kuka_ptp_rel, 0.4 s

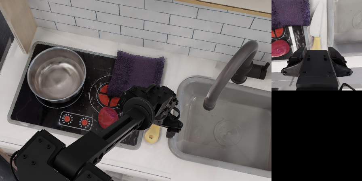R joints -21 12 31 3 45 -21, 270 -101 41, 2 0 -100, -4 -100 0, 56. Camera 5 -131 848, 38 10 -92, 25 -97 0

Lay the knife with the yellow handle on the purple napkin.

PTP_REL {A1 0.11, A2 2.74, A3 0.66, A4 0.08, A5 -3.35, A6 -0.40}
GRIP(15.6)
